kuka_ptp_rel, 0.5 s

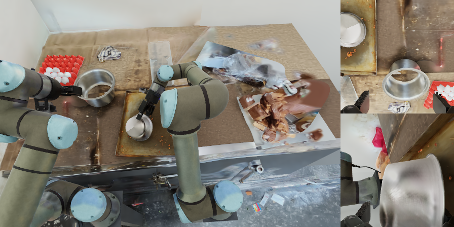R joints 98 -52 84 -67 -53 113, 423 90 103, -74 50 -46, 39 -25 -89, 88. L joints 72 -127 111 -103 -82 -15, 373 329 431, 48 -1 -88, 1 100 0, 87. Camera -111 -47 1051, 51 -2 -86, -6 -100 -1

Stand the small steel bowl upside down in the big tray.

R: PTP_REL {A1 1.25, A2 -4.75, A3 3.73, A4 -10.32, A5 -3.98, A6 7.27}
R: GRIP(87.1)
